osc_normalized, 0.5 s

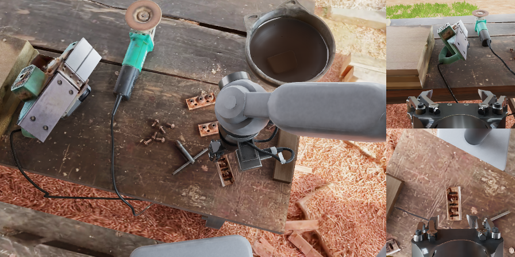R 371 -121 62, 1 0 -100, -12 99 0, 54. L 299 451 154, 75 -29 -59, -37 -93 -2, 88. Camera 130 -6 885, 37 -4 -93, -12 -99 0

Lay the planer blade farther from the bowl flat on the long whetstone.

[-0.018, 0.021, -0.018, -0.004, 0.003, 0.041, -0.17, 0.000, 0.000, 0.000, 0.000, 0.000, 0.000, -1.00]
